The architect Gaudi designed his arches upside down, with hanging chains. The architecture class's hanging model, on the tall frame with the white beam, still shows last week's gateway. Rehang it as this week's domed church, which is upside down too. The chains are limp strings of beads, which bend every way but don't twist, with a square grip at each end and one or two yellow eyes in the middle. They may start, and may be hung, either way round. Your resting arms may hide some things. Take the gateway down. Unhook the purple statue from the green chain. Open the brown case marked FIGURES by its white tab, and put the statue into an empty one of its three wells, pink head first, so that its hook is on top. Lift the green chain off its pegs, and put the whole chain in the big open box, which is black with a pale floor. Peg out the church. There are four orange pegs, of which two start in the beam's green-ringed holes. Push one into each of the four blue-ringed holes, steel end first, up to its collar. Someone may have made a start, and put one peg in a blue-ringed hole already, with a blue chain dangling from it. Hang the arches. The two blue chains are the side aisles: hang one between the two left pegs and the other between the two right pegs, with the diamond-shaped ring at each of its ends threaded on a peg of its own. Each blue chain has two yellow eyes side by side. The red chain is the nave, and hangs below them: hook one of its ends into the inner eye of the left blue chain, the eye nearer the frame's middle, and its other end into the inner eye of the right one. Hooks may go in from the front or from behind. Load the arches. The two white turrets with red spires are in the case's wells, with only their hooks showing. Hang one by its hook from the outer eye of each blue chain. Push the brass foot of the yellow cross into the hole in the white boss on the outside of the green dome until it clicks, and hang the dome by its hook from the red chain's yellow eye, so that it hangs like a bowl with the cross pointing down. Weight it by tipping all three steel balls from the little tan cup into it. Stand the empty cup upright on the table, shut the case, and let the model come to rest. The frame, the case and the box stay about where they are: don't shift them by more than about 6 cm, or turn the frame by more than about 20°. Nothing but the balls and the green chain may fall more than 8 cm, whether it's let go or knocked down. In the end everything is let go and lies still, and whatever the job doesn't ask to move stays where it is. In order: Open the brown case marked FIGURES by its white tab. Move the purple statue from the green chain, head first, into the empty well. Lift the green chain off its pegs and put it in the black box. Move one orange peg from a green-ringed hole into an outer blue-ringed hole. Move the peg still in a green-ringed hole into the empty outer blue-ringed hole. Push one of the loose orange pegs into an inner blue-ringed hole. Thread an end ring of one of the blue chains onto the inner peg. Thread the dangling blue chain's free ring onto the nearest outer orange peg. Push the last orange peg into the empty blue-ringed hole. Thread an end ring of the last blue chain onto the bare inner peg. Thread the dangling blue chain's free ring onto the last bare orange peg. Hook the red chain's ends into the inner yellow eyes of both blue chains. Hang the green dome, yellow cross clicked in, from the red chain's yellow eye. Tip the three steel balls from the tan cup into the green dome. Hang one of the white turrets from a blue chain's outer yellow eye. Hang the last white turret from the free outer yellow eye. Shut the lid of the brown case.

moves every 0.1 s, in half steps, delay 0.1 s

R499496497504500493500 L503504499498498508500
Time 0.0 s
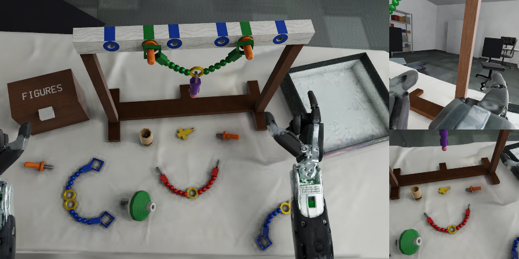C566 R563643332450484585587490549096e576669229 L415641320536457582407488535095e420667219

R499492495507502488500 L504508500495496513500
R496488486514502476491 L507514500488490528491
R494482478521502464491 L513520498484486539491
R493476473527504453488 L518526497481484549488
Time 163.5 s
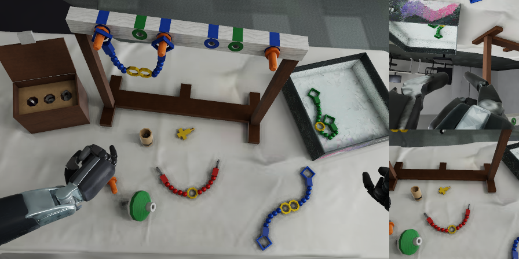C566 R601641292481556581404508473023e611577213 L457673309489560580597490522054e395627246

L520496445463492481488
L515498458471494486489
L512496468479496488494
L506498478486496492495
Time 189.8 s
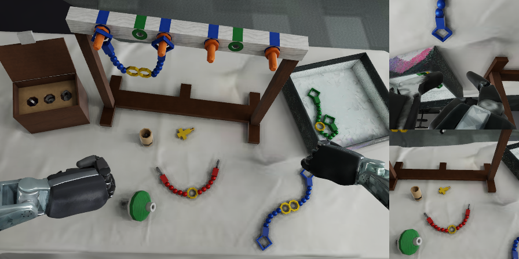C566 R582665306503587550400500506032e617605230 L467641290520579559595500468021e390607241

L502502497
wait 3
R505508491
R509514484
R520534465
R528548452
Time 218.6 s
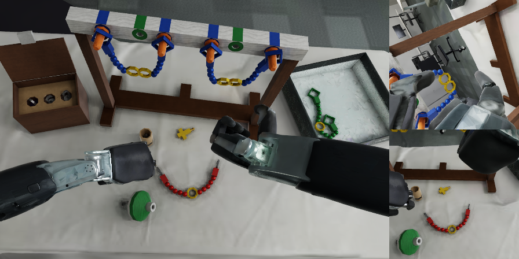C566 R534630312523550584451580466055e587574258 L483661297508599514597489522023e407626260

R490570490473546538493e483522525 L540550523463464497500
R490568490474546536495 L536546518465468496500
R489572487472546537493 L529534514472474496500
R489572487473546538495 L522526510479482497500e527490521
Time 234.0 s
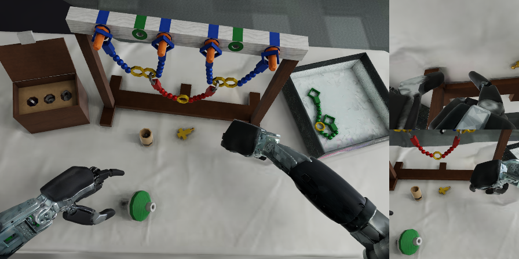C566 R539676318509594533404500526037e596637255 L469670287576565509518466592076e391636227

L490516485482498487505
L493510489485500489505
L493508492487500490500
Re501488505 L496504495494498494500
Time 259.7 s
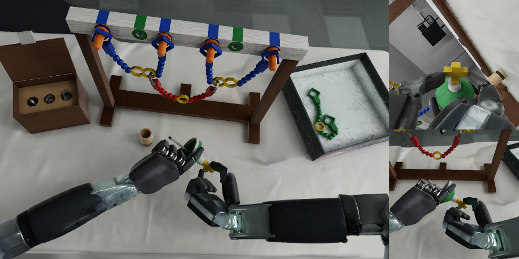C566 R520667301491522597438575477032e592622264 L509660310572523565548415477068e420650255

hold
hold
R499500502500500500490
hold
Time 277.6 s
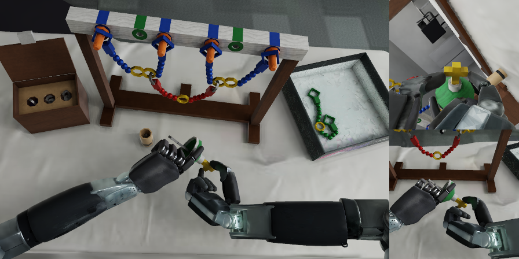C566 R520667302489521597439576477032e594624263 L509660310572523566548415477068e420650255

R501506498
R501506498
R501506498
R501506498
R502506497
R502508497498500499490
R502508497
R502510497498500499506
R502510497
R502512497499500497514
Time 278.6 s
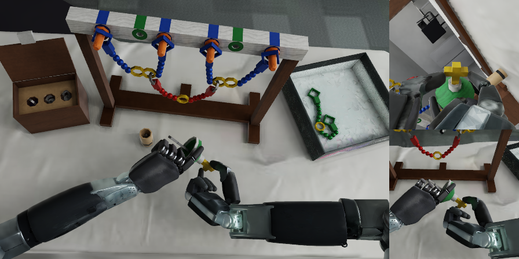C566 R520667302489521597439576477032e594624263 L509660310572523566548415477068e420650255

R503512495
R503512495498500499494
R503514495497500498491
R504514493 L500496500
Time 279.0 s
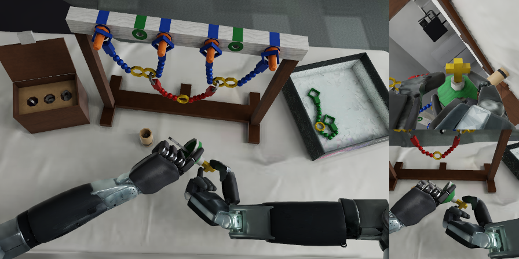C566 R520667302489519598439576479033e594625263 L509661310572524565549416477068e420650255

R504514493 L500496500
R506516494495500497500 L500496500
R506516494495500497500 L499496502
R504514493495500497500
R504516493495500497500
R506516494495500497500
R506516494495500497500
R504516493495500497500
R504516493495500497500
R506516494495500497500
R506516494495500497500
R506516494495500497500
R506516494495500497500
R506516494495500497500
R503512495
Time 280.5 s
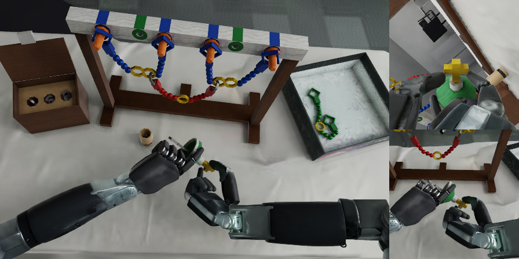C566 R520667302489519598438576478031e594625263 L509661310572524565548416477068e420650255

R503510495
R502506497
hold
hold
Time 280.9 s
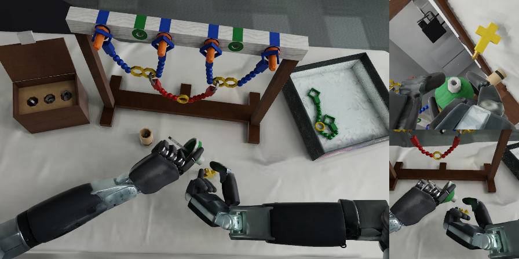C566 R520668302489520597439576477031e594625263 L509661310572524565548416477068e420650255

hold
hold
hold
hold
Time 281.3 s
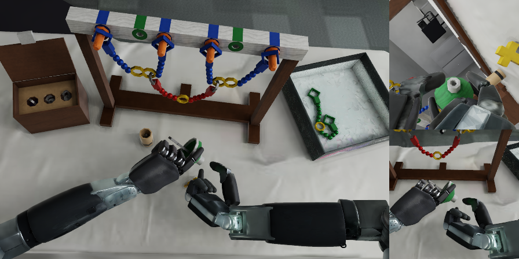C566 R520668302489520597439576477031e594625262 L509661310572524565548416477068e420650255

hold
R509498496
R518494492
R527490493487504506500
R532488493476506514500
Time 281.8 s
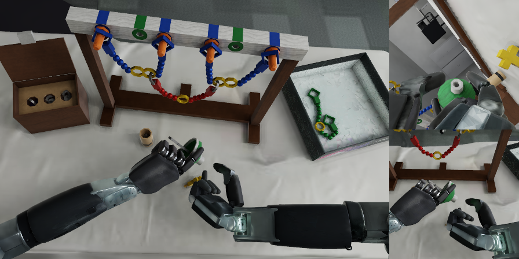C566 R524668300490525596438574474031e597623260 L509661310572524565548416477068e420650255

R530484501464510523505
R525486505451514529505
R523484509450516531505
R526486508451516529500
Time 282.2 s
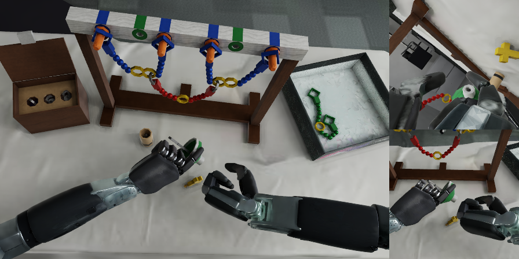C566 R529666300490551585425552460031e602619255 L509661310572524565548416477068e420650255

R526486508451516529505
R525486510451516529505
R525488510453516529506
R525488510453516529506
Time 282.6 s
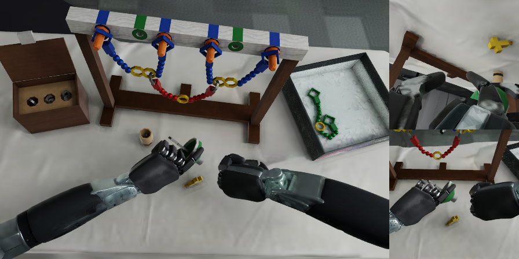C566 R533664300483578561412516455032e606616251 L509661310572524565548416477068e420650255

R522490510458514524507
R520492509466512519506
R513494505475508515506
R510496506481506512505
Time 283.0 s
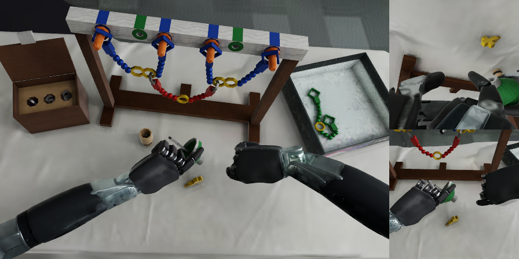C566 R537662301473589538408488463036e607616250 L509661310572524565548416477068e420650255

R507496504486504508500
R505496503490504506500
R501498503495502504500
hold
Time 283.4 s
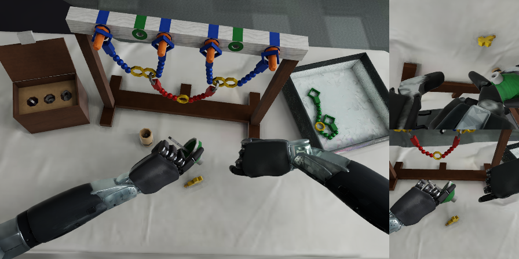C566 R539662302469590529408479467037e608616249 L509661310572524565548416477068e419650255

hold
hold
L489502498498496499490
L480506498498494496490
R497500501498506499500 L456514496495484493490
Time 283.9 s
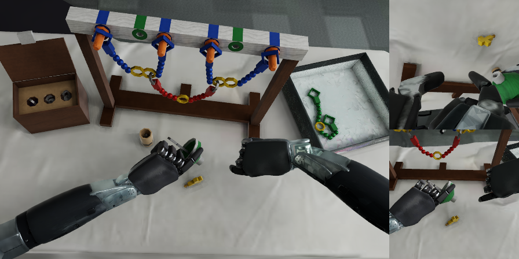C566 R539662302469590529408479467037e607617250 L508661309571523567547415479068e418650253

R494502499494514499500 L437516493494478487490
R485508498486526501500 L429522491491476488490
R479510497480536502500 L429522491493474489490
R471514495477546503500e490510513 L442518492494478490490
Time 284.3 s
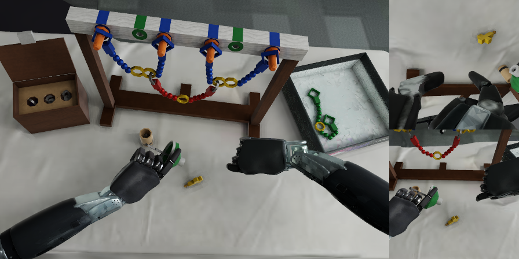C566 R536663302474593526403477488037e606618251 L494664308560520577542410491068e412652245

R466516494473554503500 L453514494496484491490
R466516494471556502496 L470508496497490494490
R464514495470556504500 L480508498497494498490
R465516493470558504500 L489504498
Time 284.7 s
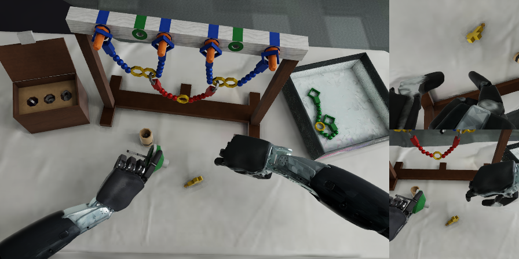C566 R530666302481597517407477529037e603622253 L488666307555519581538407496068e409653240

R465516493470556504500 L495502501
R465516493470554504500
R465516496470556504500
R468514495475548504500
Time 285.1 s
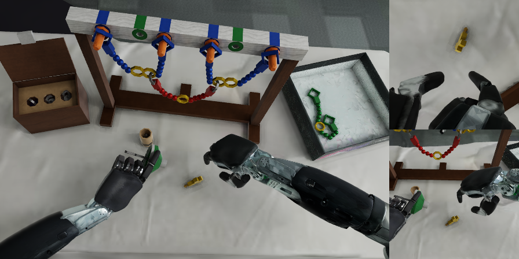C566 R523669301484599504430486570037e598628257 L487666307554519582538407496068e409653239

R473512494478540501500e478498522
R481510496483532502500e484486520
R486504501488522500500
R489504498491516499500
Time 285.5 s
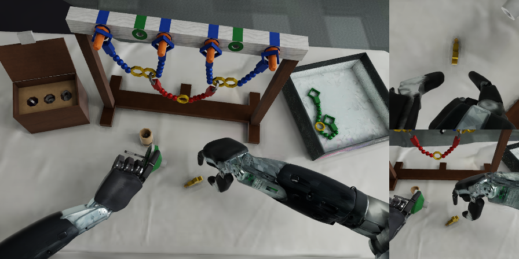C566 R519672301481598494454497589037e594629261 L487666307554519582538407496068e409653239

R490504497493512500500
R494502499497506501500e496488507
R498500499e499486506
R503498502
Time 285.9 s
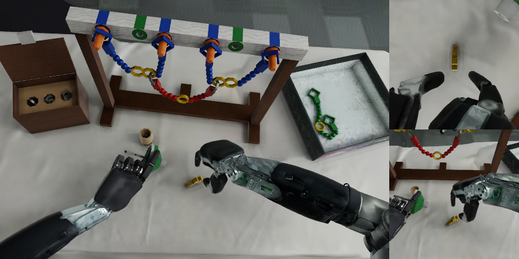C566 R517673300480598492460500592037e592629262 L487666307554519582538407496068e409653239

hold
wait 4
R498512499498500499495
R497524498498500499495
R491542495
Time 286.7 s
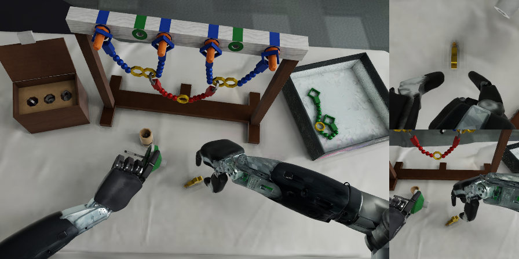C566 R517674300481598491460500592035e592630262 L487666307554519582538407496068e409653239

R490554494
R491546492
R494534494e492508502
R495524497e494502503
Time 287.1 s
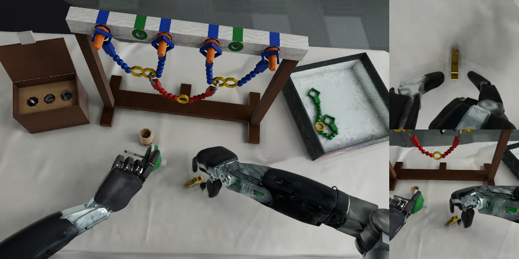C566 R516683299481598491460501592034e590633262 L487666307554519582538407496068e409653239

R494518499
R494510499
R498504499
hold
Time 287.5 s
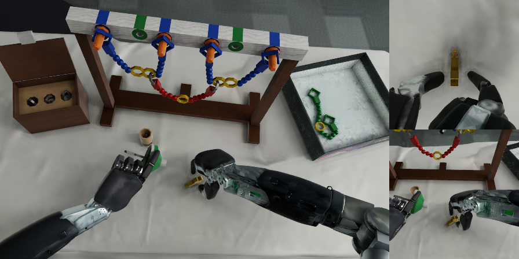C566 R515686299481598491460501592034e589634262 L487666307554519582538407496068e409653239

hold
R498502499501500503488
R498502499501500503488
hold
hold
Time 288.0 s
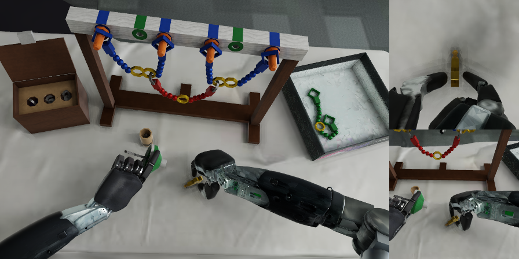C566 R515686299481598491460500592021e589634262 L487666307554519582538407496068e409653239

hold
hold
R500498500500500500491
R500498500500500500491
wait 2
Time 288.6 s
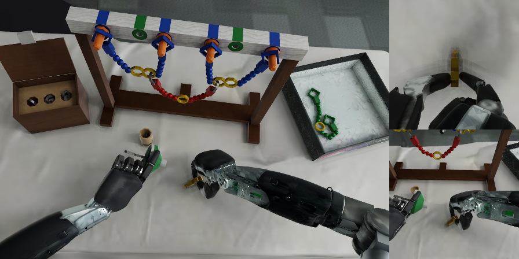C566 R515686299480598492460500592012e589634262 L487666307554519582538407496068e409653239

hold
hold
R500500500500500500491
R500500500500500500491
R500500500500500500495
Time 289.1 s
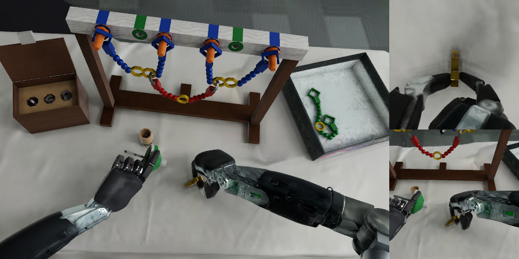C566 R515686299480598492460500592010e589634262 L487666307554519582538407496068e409653239

R500500500500500500495
R500500500500500500495
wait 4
R503490499
R508478498
R510478499491510511495
R511484502483520522495
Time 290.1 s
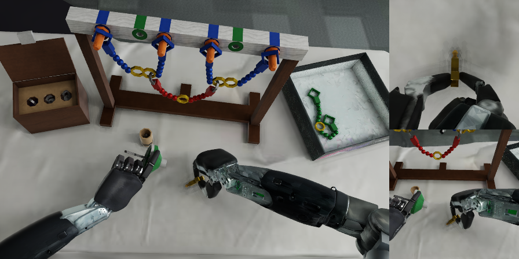C566 R516682299477597489463501593010e591634261 L487666307554519582538407496068e409653239

R513492501477526528495
R513494501475528532495
R513498501473530531495 L508504498
R513500501473530531495 L516508496
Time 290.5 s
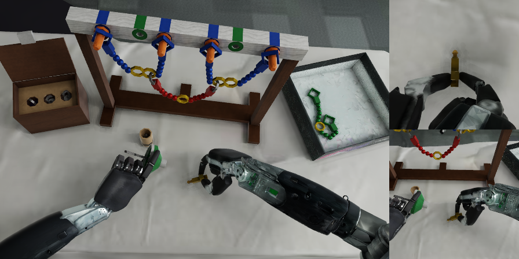C566 R518680299456588480478511597009e594638255 L487666307554519582538407496068e409654239

R512500503475528532495 L535516492499500497490
R512498500474528533495 L548522489499500495490
R512498500475528532495 L548520489
R512500500477526528495 L540518491499500497490
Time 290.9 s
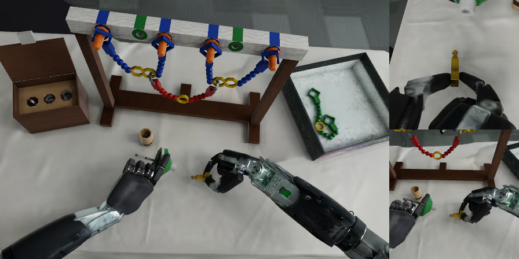C566 R521679299430567477496528596009e596645247 L495670306554518582536407497068e414657240

R509500501480522523495 L527512493
R504502500485518519495 L519508495
R503502499490512513495 L510504499
R503502499493508508495e505496496 L504502498e508510491
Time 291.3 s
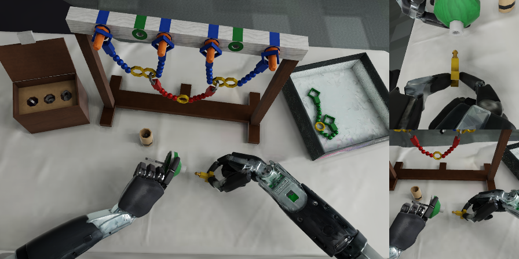C566 R522679300419555480503538592009e596649242 L498672305554517582535406497068e418659241

R502500501496504502495e505492503 L502502497e506508490
hold
L504498498
L504498498
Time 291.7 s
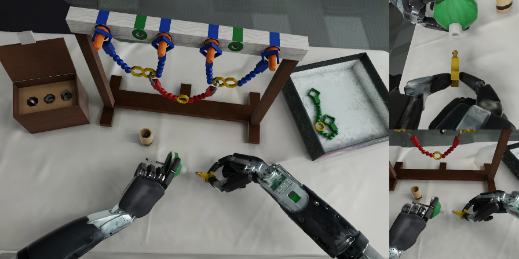C566 R522679300417552481504541591009e597649242 L498672305554518582535407497068e418660240

hold
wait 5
R498500499507502500495
R498500499513504498495
R494498499524508495495
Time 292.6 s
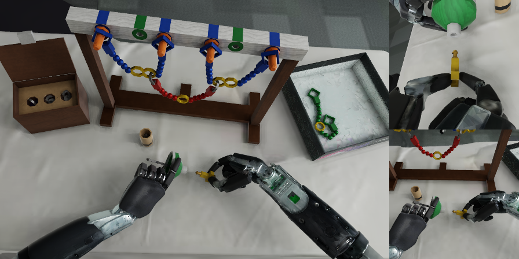C566 R522679300417554483506537593009e597649241 L499672305554518582535406497068e418660240

R491496499535512495495
R489496498542512495495
R489498498543514493495
R489498496541514494495
